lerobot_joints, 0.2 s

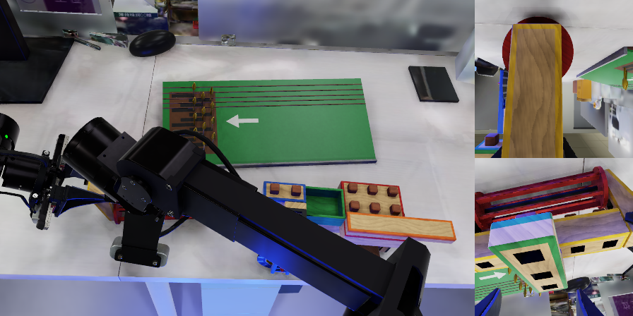R joints 62 129 131 -69 25 -119, 306 124 159, 51 11 -85, 3 99 15, 51. L joints 13 106 69 -62 62 -78, 326 224 97, 10 -87 -48, 99 13 -2, 31. Camera -10 8 700, 57 0 -82, 7 -100 5
{"right_j1.pos": 62.2, "right_j2.pos": 129.4, "right_j3.pos": 130.9, "right_j4.pos": -68.7, "right_j5.pos": 25.3, "right_j6.pos": -118.6, "right_grip.pos": 58, "left_j1.pos": 13.2, "left_j2.pos": 105.8, "left_j3.pos": 68.6, "left_j4.pos": -62.1, "left_j5.pos": 61.5, "left_j6.pos": -77.6, "left_grip.pos": 35}

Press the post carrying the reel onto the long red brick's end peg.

{"right_j1.pos": 64.3, "right_j2.pos": 128.9, "right_j3.pos": 128.7, "right_j4.pos": -65.3, "right_j5.pos": 32.1, "right_j6.pos": -128.3, "right_grip.pos": 59, "left_j1.pos": 13.2, "left_j2.pos": 105.8, "left_j3.pos": 68.6, "left_j4.pos": -62.1, "left_j5.pos": 61.5, "left_j6.pos": -77.6, "left_grip.pos": 0}
